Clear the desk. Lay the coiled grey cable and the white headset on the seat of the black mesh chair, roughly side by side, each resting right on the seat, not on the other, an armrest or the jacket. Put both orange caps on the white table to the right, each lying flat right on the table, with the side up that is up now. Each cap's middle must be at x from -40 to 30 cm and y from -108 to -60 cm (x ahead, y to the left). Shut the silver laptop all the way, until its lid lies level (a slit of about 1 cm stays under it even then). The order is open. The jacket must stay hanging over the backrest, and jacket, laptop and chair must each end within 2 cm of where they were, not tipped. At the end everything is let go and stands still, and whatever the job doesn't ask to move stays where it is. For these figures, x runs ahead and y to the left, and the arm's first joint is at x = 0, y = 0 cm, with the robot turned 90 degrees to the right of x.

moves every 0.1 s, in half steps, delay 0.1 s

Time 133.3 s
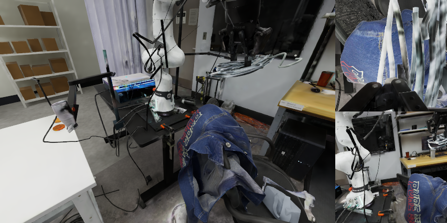C530 R558524357529594519550502413042e500454459

R727598541517508504490e573530425
R723602555515508508490e586534437
R716606568513508512490e596536449
R702606577510508512490e601536461
R685602581509508513490e601538474
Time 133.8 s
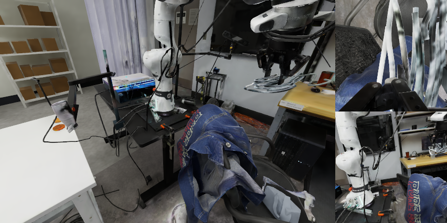C530 R594539368526593524549509413042e510458451

R669598584506508513490e599538484
R655592586503508513490e597536494
R642586586500508513490e592536503
R628580585500508513490e587534510
R613574580499508511490e581534512
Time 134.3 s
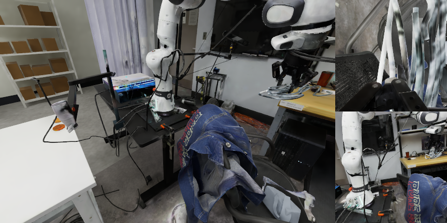C530 R620553385520595525548512413042e523461451

R599568570501508510490e573532514
R585560559499508508490e566530512
R569552547499508508490e557528512
R554542533500508506490e546524508
R544534521501508504490e538520504
